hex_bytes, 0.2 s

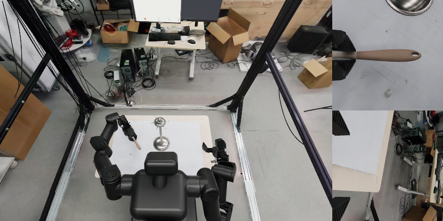R 317 1218 537, -17 59 79, 97 -2 23, 108. L -297 1398 636, 20 97 -11, -83 10 -55, 15. Camera 1451, -1 83 56, 100 1 0

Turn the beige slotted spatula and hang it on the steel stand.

8008008008008008000007E18547AD8CA85665AFFF
